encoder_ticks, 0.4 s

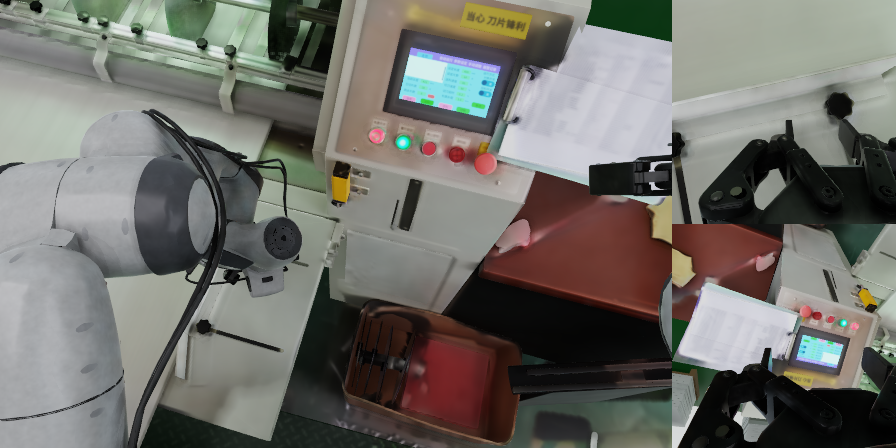R joints -5 -62 -8 -160 -4 126 -10, 349 -302 649, 47 -1 -88, -1 100 -1, 88. L joints -2 59 -5 -111 100 153 21, 513 212 42, 26 37 -89, 84 -55 1, 50. Camera 110 16 1098, 41 -2 -91, -5 -100 0
1997,1341,1962,231,2002,3481,1936,88,2030,2724,1995,783,3182,3786,2287,50

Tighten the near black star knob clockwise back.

1997,1341,1962,231,2002,3481,1936,88,2044,2664,1984,670,3043,3738,2170,49
